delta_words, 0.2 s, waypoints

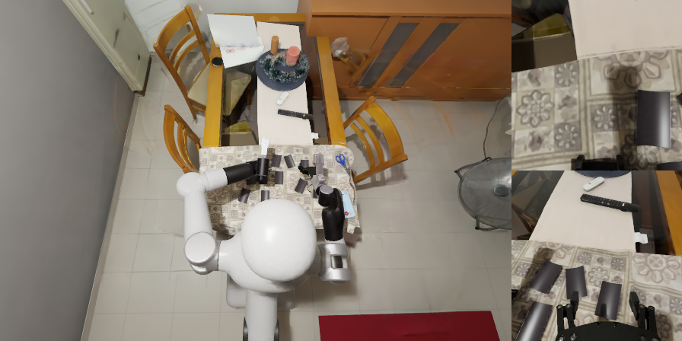R 288 1141 408, -11 59 80, 99 0 14, 69. L 46 1264 425, 2 95 30, 100 1 -10, 48. Camera 1278, 1 95 31, 100 -1 0

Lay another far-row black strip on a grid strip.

L right 1 up 8 near 3 tipaway 0 close 6
